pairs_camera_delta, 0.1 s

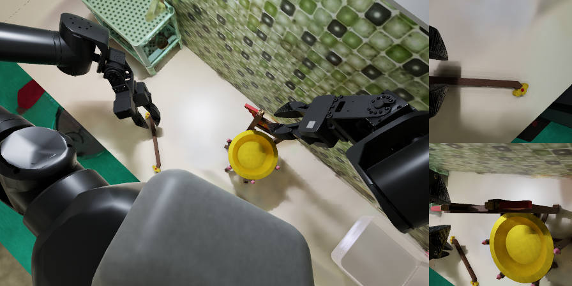R 144 -54 540, -41 -11 91, -51 85 -13, 25. L -222 -64 800, 16 58 80, -97 25 2, 29. Camera 851, 0 -15 -99

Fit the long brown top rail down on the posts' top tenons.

R: position x=+0 y=+0 z=+0 grip=+1 | L: position x=-12 y=-2 z=+13 rotation rx=-2.3 ry=-2.0 rz=+3.8 grip=-1
